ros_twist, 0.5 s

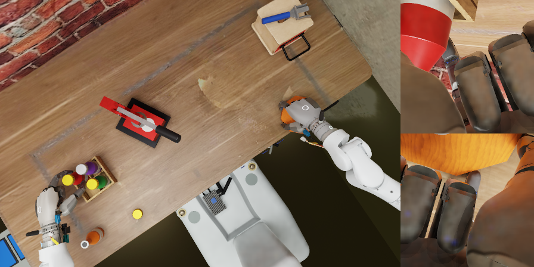R 386 -348 14, 0 0 -100, -89 46 0, 46, tips -70 -133 233, -67 -190 234, -33 -144 134, -12 -146 130, 7 -153 122. L 603 386 62, 22 -59 -78, 94 34 1, 41, tips -58 138 219, -58 192 221, -24 149 122, -4 151 119, 16 156 110. Camera 450 -7 979, 6 -5 -100, -55 -83 1

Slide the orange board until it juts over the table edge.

right_twist: {linear: {x: -0.001, y: -0.002, z: 0.001}, angular: {x: 0.00, y: 0.00, z: 0.00}}
right_gripper: {position: 0.048}
right_thumb: {thumb_x: 0.000, thumb_y: 0.000, thumb_z: 0.000}
right_index: {index_x: 0.000, index_y: 0.000, index_z: 0.000}
right_middle: {middle_x: 0.000, middle_y: 0.000, middle_z: 0.000}
right_ring: {ring_x: 0.000, ring_y: 0.000, ring_z: 0.000}
right_little: {little_x: 0.000, little_y: 0.000, little_z: 0.000}
left_twist: {linear: {x: 0.000, y: 0.000, z: 0.000}, angular: {x: 0.00, y: 0.00, z: 0.00}}
left_gripper: {position: 0.029}
left_thumb: {thumb_x: 0.000, thumb_y: 0.000, thumb_z: 0.000}
left_index: {index_x: 0.000, index_y: 0.000, index_z: 0.000}
left_middle: {middle_x: 0.000, middle_y: 0.000, middle_z: 0.000}
left_ring: {ring_x: 0.000, ring_y: 0.000, ring_z: 0.000}
left_little: {little_x: 0.000, little_y: 0.000, little_z: 0.000}
